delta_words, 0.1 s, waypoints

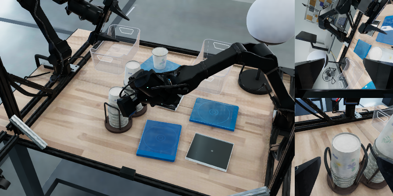R -68 744 860, -67 47 57, 65 0 76, 75. L -91 579 1011, 88 35 -33, -43 87 -23, 79. Camera 917, 0 66 75, 100 0 0

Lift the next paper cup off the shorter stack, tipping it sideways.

R near 1 close 1 L down 1 away 1 tipaway 1 cw 1 tipright 1 open 1
